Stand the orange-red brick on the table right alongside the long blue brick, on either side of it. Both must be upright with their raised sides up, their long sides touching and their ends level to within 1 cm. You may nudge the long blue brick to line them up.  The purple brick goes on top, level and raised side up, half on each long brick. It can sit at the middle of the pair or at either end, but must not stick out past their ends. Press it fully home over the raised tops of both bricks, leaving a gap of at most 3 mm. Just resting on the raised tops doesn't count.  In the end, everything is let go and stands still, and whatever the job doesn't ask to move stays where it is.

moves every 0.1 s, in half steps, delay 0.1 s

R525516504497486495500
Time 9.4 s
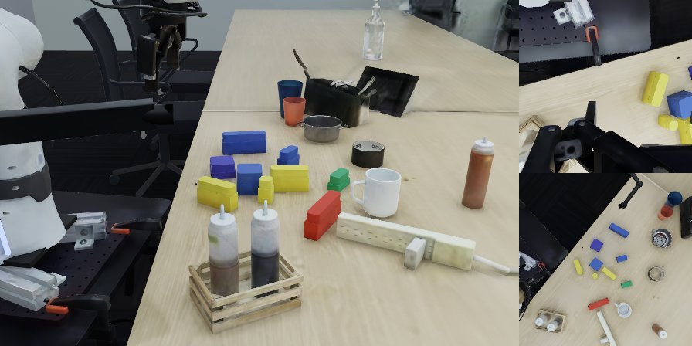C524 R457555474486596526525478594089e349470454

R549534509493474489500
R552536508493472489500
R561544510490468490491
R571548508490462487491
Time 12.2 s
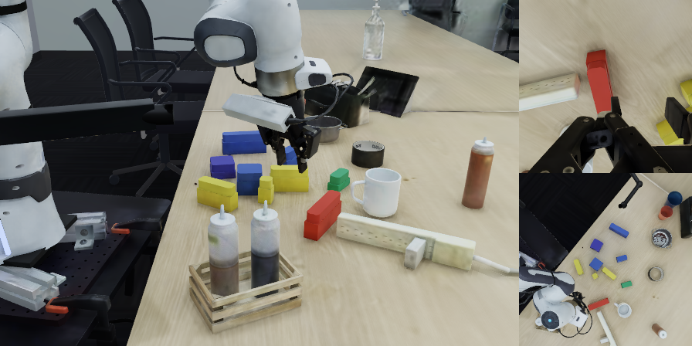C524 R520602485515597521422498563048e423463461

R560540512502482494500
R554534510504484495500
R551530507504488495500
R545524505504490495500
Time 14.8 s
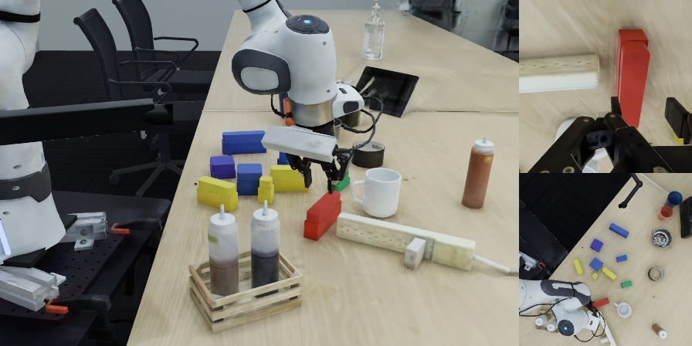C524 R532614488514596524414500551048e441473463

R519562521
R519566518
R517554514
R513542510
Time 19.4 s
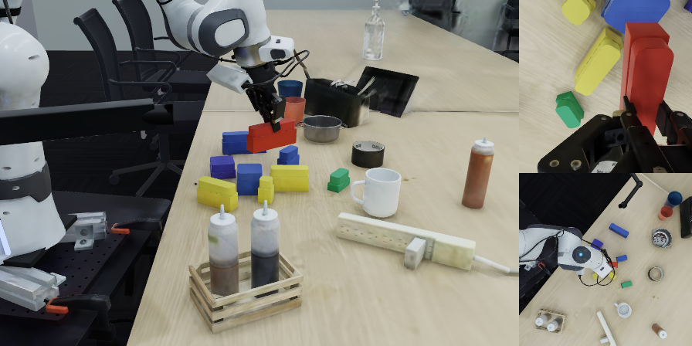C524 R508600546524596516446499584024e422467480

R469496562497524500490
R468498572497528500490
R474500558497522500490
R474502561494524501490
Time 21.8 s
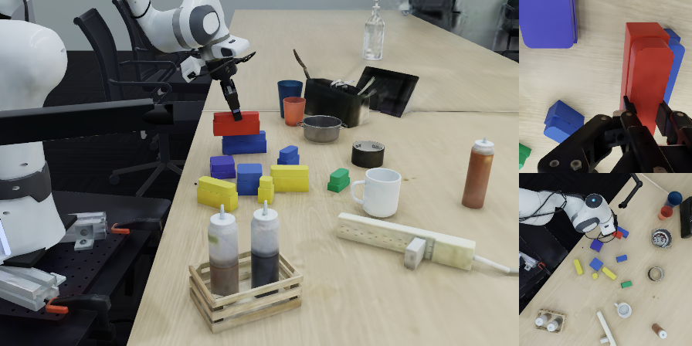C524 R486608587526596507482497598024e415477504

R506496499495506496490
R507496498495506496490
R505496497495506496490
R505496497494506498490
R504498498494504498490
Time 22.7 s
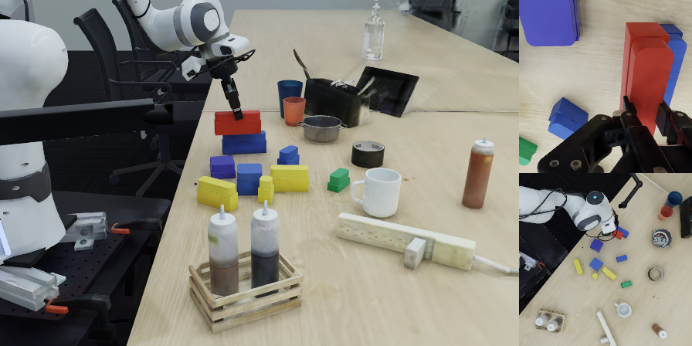C524 R486607587528596504485501599024e414478505

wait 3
R507522498
R517544495
R517542495
R522550502
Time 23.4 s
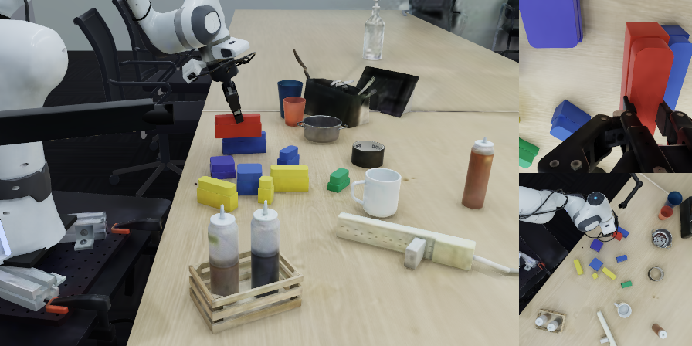C524 R487611585528596502486502599024e415480507

R522550507
R521550512506498499490
R516538512507498501490
R513534513507498501490
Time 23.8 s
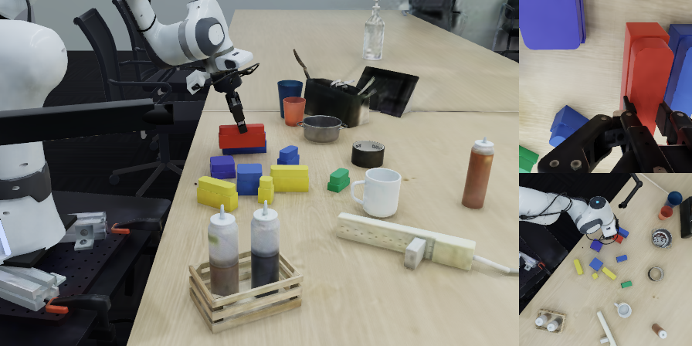C524 R490617585529596501486503599024e416483510

R510528513506498502490
R507526513506498502490
R507524513508498503490
R507524513508498503490
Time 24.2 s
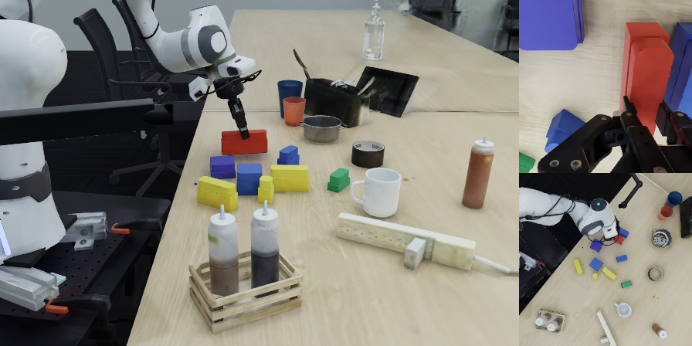C524 R491621585529596501486503599024e418486512

R507524513508498503490
R506524512508498503490
R506518512506498502490
R503514512506498502490
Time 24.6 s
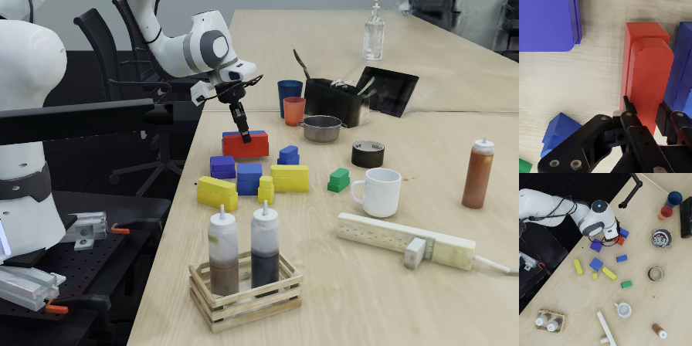C524 R492624585529596501486503599024e419488513

R501508511506498502490
R500504510508498503490
R500504510508498503490
R500504510508498503490
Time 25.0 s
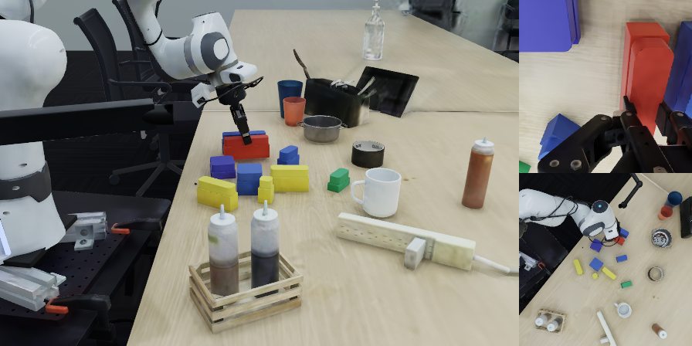C524 R492624586529596502486503599024e419489513

R501504506506498502490
hold
hold
R496500499
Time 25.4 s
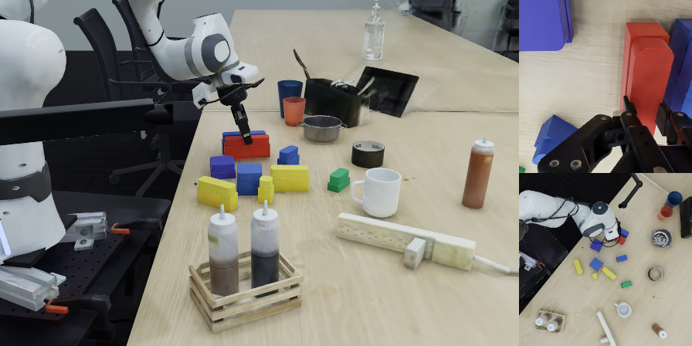C524 R493625587529596504485500599024e420489513

R494500498
R495498496
R498498496
R498498496
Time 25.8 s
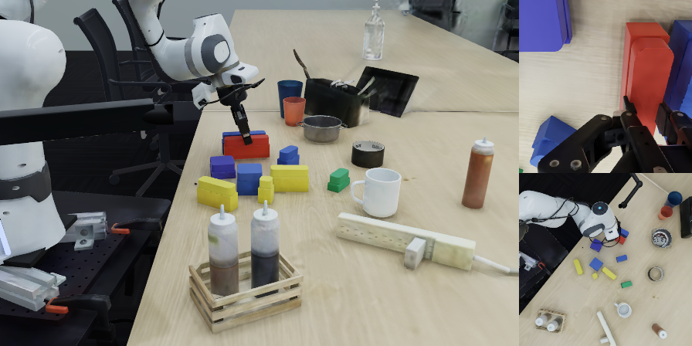C524 R492625587528596505485500599024e420489513

R498498496
R498498496
R498502496
R497506495
R498506496
R498504499
R500502500500500500514
R500502500500500500513
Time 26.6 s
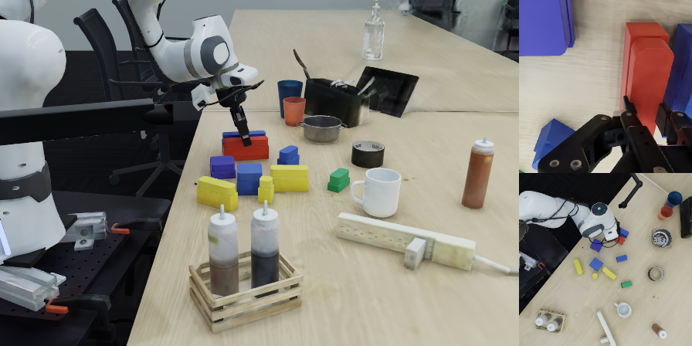C524 R492626586528596505484500599024e420489513

R500502500500500500512
R500502500500500500505
hold
hold
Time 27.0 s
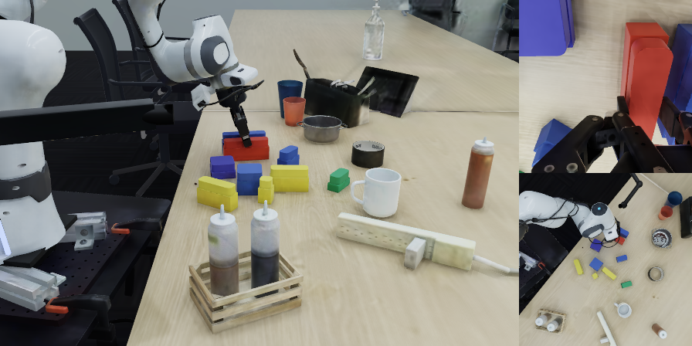C524 R492626586528596505484500599036e420488513

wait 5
R502472501
R502444501
R505446471
R509456438
R507474421
R501488437496502502465
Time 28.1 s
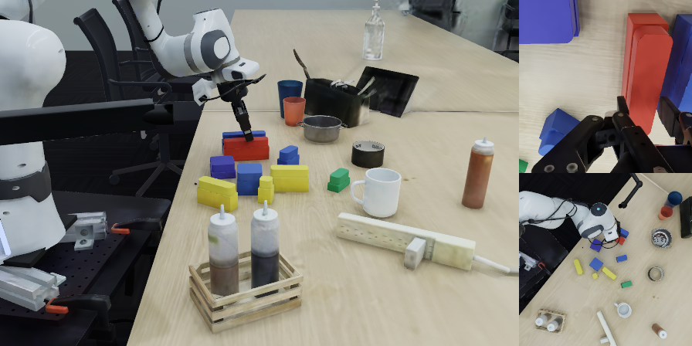C524 R494621582528596505485499599036e420486511

R495494465497500500465
R491504485498500499468
R494514495498498499478
R495522496498498499489
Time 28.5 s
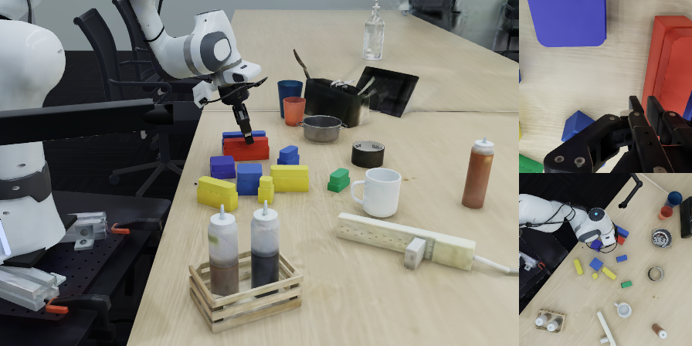C524 R494622578528596504485500599008e420484509

R498530499
R497524513
R497516523
R499506527
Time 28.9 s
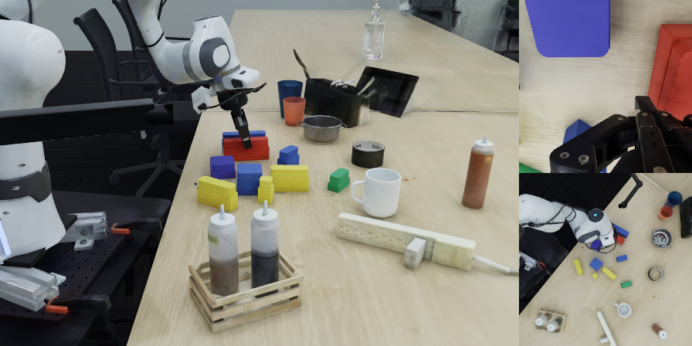C524 R492626578527596504484500599001e421486510

R502500532
R505498532
R504498531
R502500530
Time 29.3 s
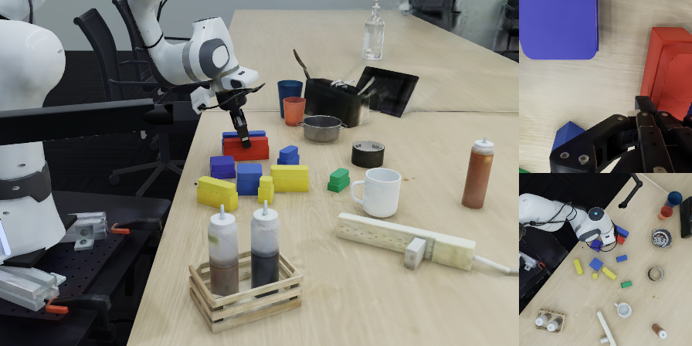C524 R492626581528596506483499599001e421487511

R500500528
R500502528
R501502524497506500499
R501502518497506500499
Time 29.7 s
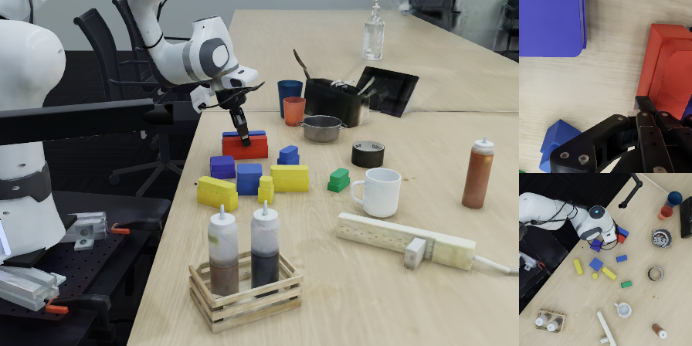C524 R492626584528596506482499598001e420488512

R502502514497506500499
R503500510497506500499
R501500508497506500499
R502500507497506500499
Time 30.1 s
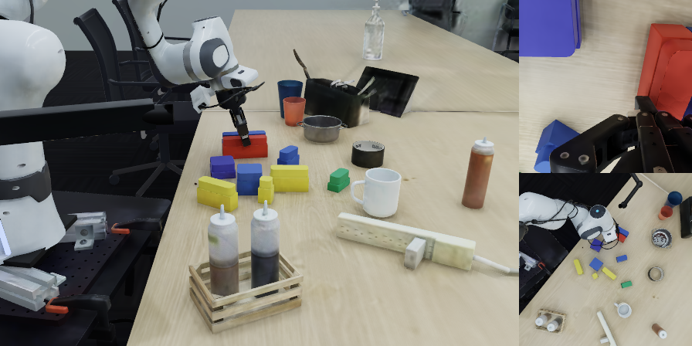C524 R492626585528596506482499598001e421488513

R502500507497506500499
R502500507
R502500504
hold
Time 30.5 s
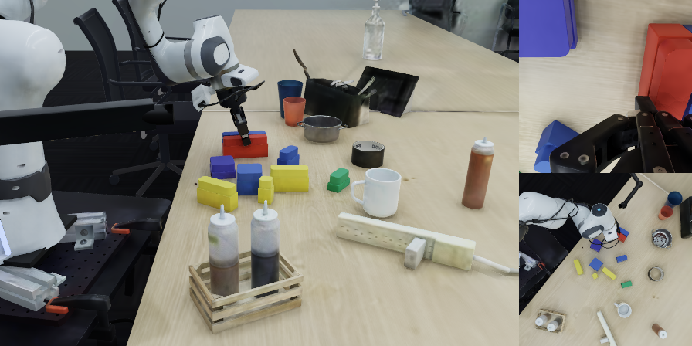C524 R492626586527596505485500599001e420489513

hold
hold
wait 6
R500494490
R502490481
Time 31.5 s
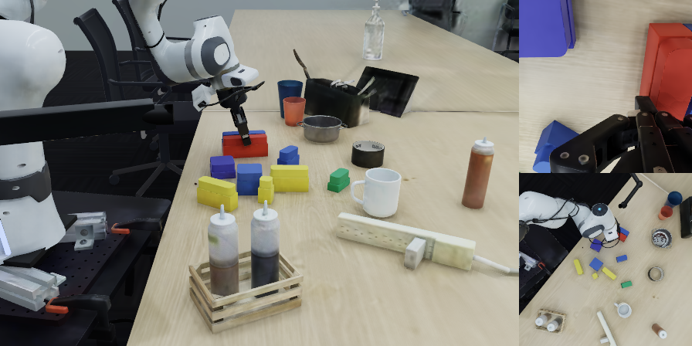C524 R492626586528596504485500599001e420489513

R501462483
R497436485
R476418469500498500516
R456412447499498502516
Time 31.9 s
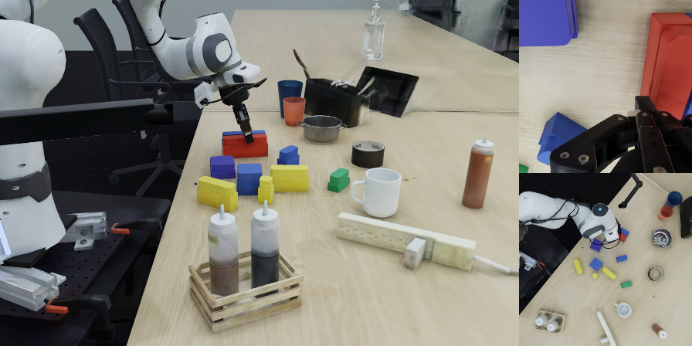C524 R494621586529596504486500599004e419486511

R434434422499496502539
R420460408499498502530
R421478409500498503526
R420488414503498502540
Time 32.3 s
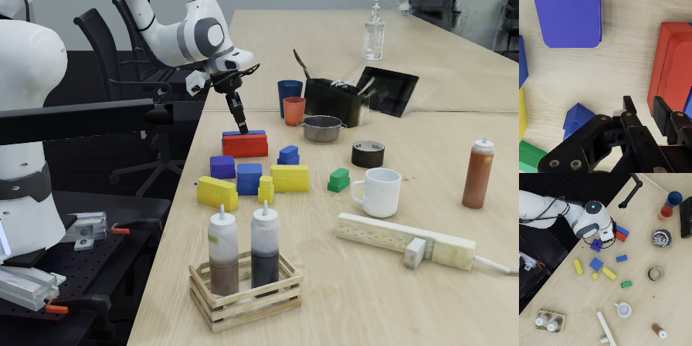C524 R487614576529596502485502599034e415478505

R427490419505498504535
R432490425506498502526
R444488442506498502516
R451492453506498502526
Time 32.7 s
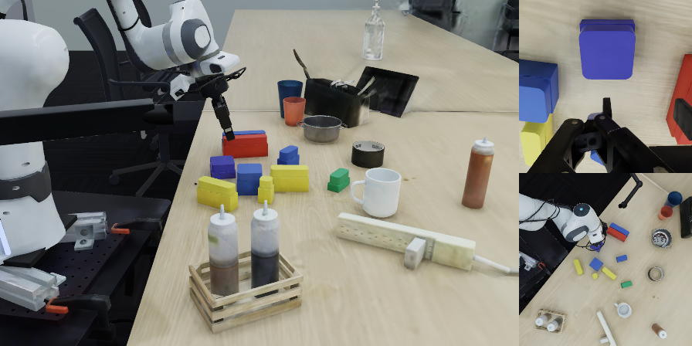C524 R480615566529596502485503599070e412473500

R456498462506498502519
R462502467506498502517
R466502473504498501507
R470502476504498501500
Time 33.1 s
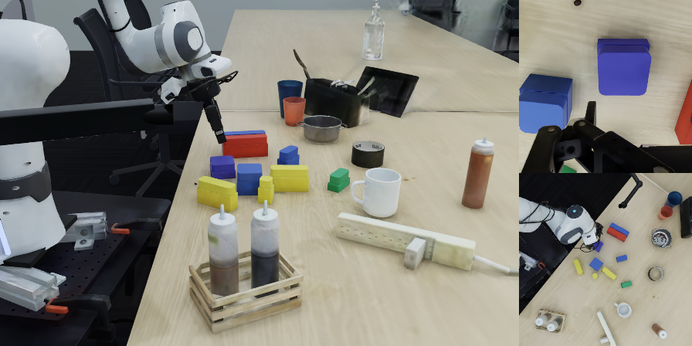C524 R476616562528596502485503599089e410471498

R472500480507498501500
R474498482507498501500
R474498482506498502500
R475496483506498502500
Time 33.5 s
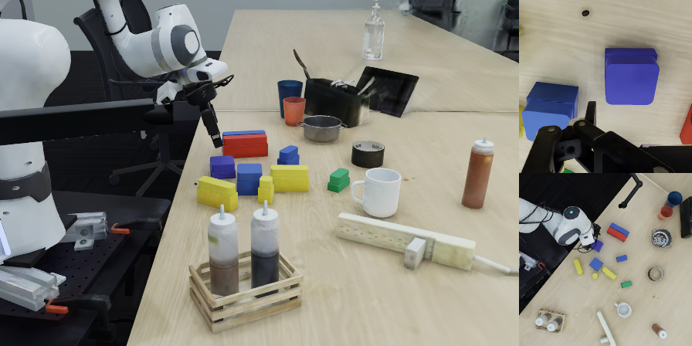C524 R474617559529596502485503599089e409471498

R479494488506498502500
R481492492506498502500
R484490495506498502500
R485490496506498502500
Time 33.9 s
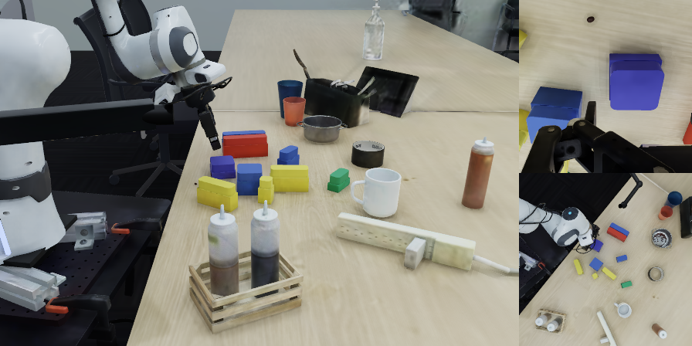C524 R473618559528596502485503599089e409471497

R485490496506498502500
R485490496504498501500
R485490496
R490492497
R494496498
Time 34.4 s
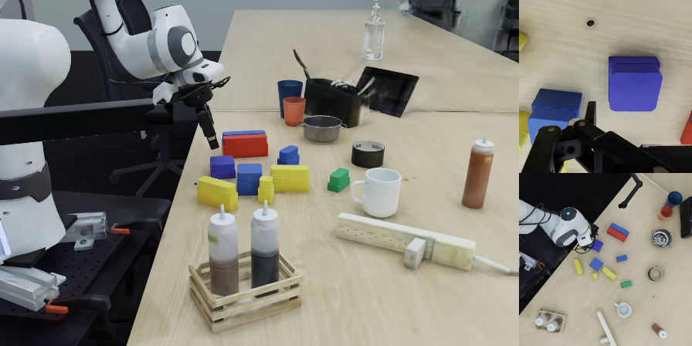C524 R472617558528596504484501599089e409470496

hold
hold
hold
hold
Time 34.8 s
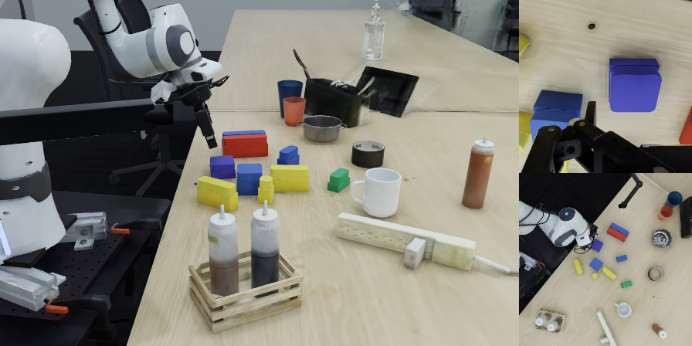C524 R471616558528596504484500599089e409470495

R503502502
R503502502
R503502502
R503502502
R503502502
R503502502
R512530504
R521560506
R522562507
R527576511
R527580514
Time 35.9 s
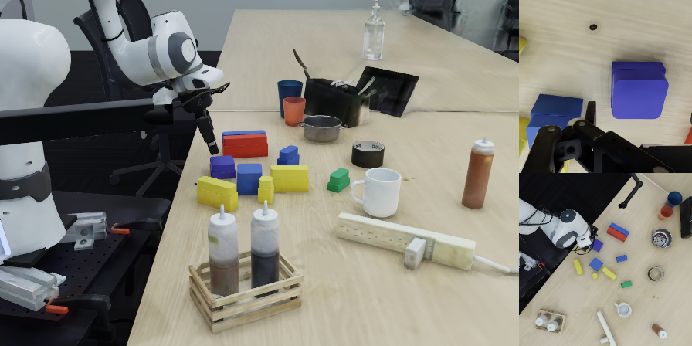C524 R473623557528596504483501599089e410473500

R523566516
R519552515
R514532514
R510516513
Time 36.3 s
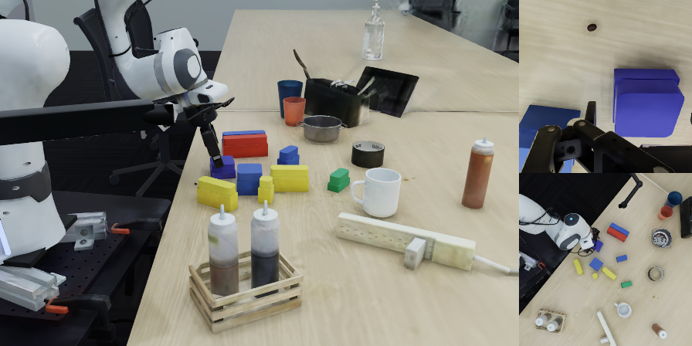C524 R475631558529596503483502599089e412479506

R506508512
R503506510
R502506507
R502506507
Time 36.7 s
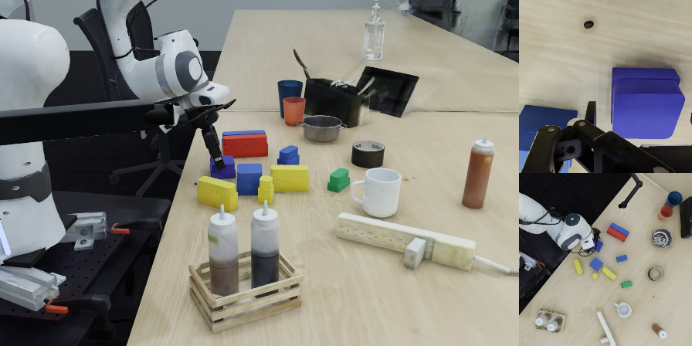C524 R476631558529596503484501599089e413480507

R503506505503500502460
R505504504502498501460
R504504501500496500460
R502502501500496500460
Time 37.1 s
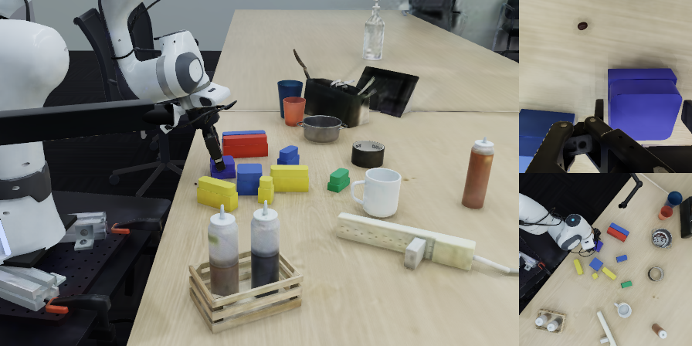C524 R476632559528596504485500599066e414480507

R499500502500498500460
R498500499500498500460
R498500499500498500460
R498500499500500500460
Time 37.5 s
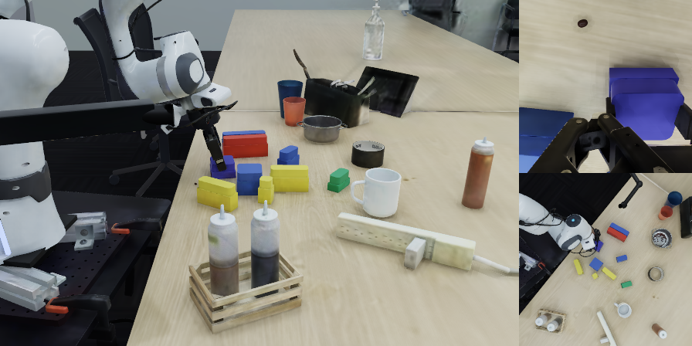C524 R476632559528596505483500599057e414480507

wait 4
R498460499
R498418499
R501380506
R503354510
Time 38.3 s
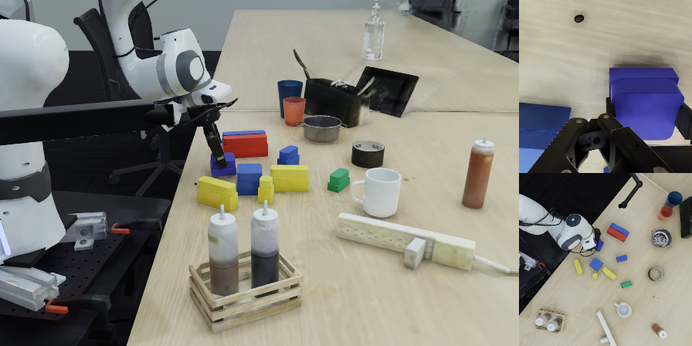C524 R477627561529596506484499599057e413477504

R506370528
R511398544
R513432551
R519464566
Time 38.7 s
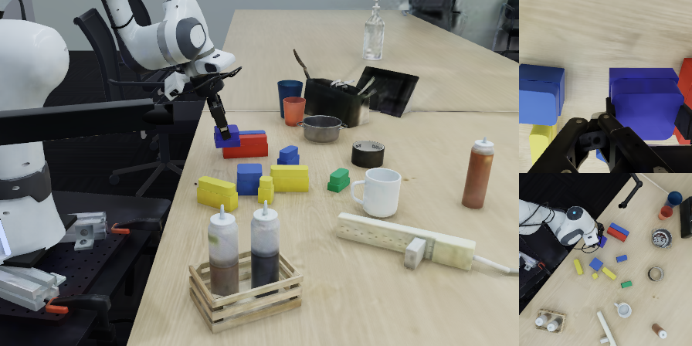C524 R479611566529596507484498599057e411471496

R527484575
R533496577
R539504582494502501490
R540506581493502499490
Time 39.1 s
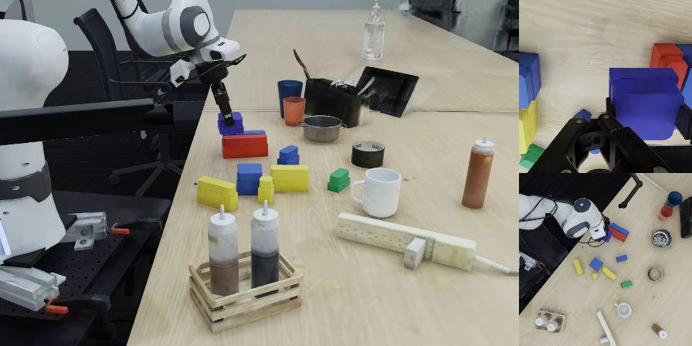C524 R481607577528596507484497599057e412473498

R539506577493502499490
R533504562
R527512550
R524518537
